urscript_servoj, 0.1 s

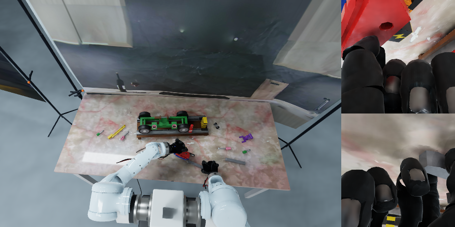R joints -127 -61 82 -110 -71 12 1, 297 -218 9, 16 48 -86, -93 36 3, 12, tips -23 -130 201, -1 -152 184, -7 -127 125, 12 -123 117, 18 -112 91. L joints 72 -71 -43 -81 84 -29 3, 380 -90 52, -22 -50 -84, 68 -69 23, 0, tips 8 140 202, 14 135 183, 4 121 123, 13 120 110, 29 119 94. Camera -91 -23 1274, 54 3 -84, 5 -100 0
servoj([-2.2150, -1.0706, 1.4296, -1.9152, -1.2431, 0.2075, 0.0110]) # right
rq_move(222) # right
set_thumb([-0.023, -0.130, 0.201]) # right
set_index([-0.001, -0.152, 0.184]) # right
set_middle([-0.007, -0.127, 0.125]) # right
set_ring([0.012, -0.123, 0.117]) # right
set_little([0.018, -0.112, 0.091]) # right
servoj([1.2505, -1.2440, -0.7566, -1.4070, 1.4663, -0.4998, 0.0465]) # left
rq_move(255) # left
set_thumb([0.008, 0.140, 0.202]) # left
set_index([0.014, 0.135, 0.183]) # left
set_middle([0.004, 0.121, 0.123]) # left
set_ring([0.013, 0.120, 0.110]) # left
set_little([0.029, 0.119, 0.094]) # left

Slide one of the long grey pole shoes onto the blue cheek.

servoj([-2.1954, -1.0749, 1.4226, -1.9099, -1.2476, 0.2120, 0.0260]) # right
rq_move(255) # right
set_thumb([-0.024, -0.130, 0.201]) # right
set_middle([-0.007, -0.127, 0.124]) # right
servoj([1.2538, -1.2428, -0.7517, -1.4002, 1.4704, -0.4990, 0.0377]) # left
set_little([0.028, 0.119, 0.094]) # left
